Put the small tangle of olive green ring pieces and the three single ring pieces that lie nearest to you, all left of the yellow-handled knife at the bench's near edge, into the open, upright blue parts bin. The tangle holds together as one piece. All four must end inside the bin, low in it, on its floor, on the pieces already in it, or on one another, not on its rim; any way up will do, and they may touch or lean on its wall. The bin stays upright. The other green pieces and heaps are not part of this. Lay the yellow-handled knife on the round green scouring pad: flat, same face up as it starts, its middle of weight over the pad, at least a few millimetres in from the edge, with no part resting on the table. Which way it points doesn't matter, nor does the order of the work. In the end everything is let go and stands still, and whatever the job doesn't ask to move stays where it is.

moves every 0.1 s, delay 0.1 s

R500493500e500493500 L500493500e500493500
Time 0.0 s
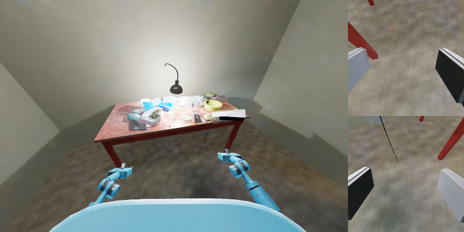C533 R608694387504566575600499496072e611654255 L396712366500571570600500501072e390657237 E500534

R499485502e498486502 L499489497e501486499
R499481502e498482502 L499485497e501482499
R499481501e499482501 L499484498e501482499
R499481501e500482501 L500484499e500482499
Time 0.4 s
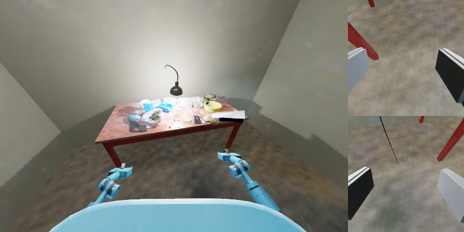C533 R606691388504566575600499496072e608651257 L393709369500571570600500500072e387655240 E500534

R499482501e499482501 L500483500e500482500
R500482501e499482501 L500483499e500482500
R500482501e499482501 L500483499e500482499
R500481502e499482501 L499483499e500482500
